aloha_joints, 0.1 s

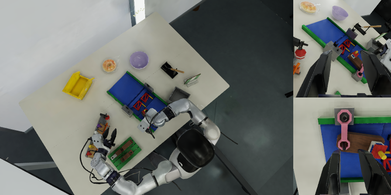R joints -104 -15 77 6 17 77 74, 267 34 103, 2 2 -100, 98 18 2, 25. L joints -58 94 -45 23 -90 34 -65, 332 240 226, 55 -78 -29, -66 -62 41, 40. Camera 117 177 1215, 24 -18 -95, -61 -79 0
[-1.004, 1.643, -0.789, 0.408, -1.569, 0.596, -1.128, 0.48, -1.816, -0.259, 1.341, 0.111, 0.291, 1.336, 1.287, 0.30]

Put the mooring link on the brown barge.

[-1.004, 1.643, -0.789, 0.408, -1.569, 0.596, -1.128, 0.48, -1.838, -0.572, 1.339, -0.093, 0.298, 1.230, 1.336, 0.52]
